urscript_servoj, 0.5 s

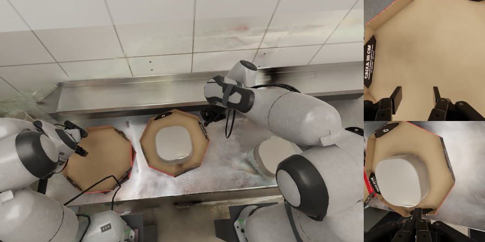R joints 11 2 1 -137 29 127 -8, 433 -137 290, -19 36 -91, -6 -93 -35, 1. L joints 21 17 3 -148 -23 164 80, 400 493 135, 5 -8 -100, -58 -81 4, 51. Camera 28 1 1213, 42 -3 -91, -8 -100 -1
servoj([0.1839, 0.0275, 0.0189, -2.3845, 0.5141, 2.2192, -0.1407]) # right
rq_move(253) # right
servoj([0.3595, 0.2956, 0.0574, -2.5761, -0.4025, 2.8611, 1.3984]) # left
rq_move(107) # left

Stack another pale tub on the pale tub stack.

servoj([0.2006, 0.0735, 0.0391, -2.4198, 0.5842, 2.3213, -0.1960]) # right
rq_move(255) # right
servoj([0.4148, 0.2115, -0.1640, -2.6536, -0.4768, 2.8605, 1.7312]) # left
rq_move(80) # left
